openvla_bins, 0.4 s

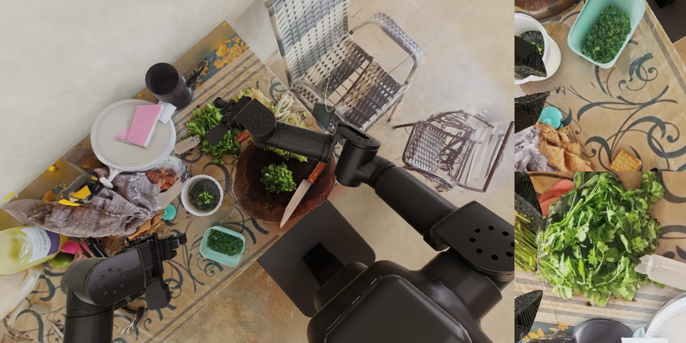R -117 -212 962, -28 -16 95, -67 -67 -31, 85. L -257 211 794, 1 6 100, -98 20 -1, 21. Camera 1027, 0 -6 -100

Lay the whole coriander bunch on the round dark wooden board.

128 130 148 127 129 128 185 128 128 128 128 128 128 59
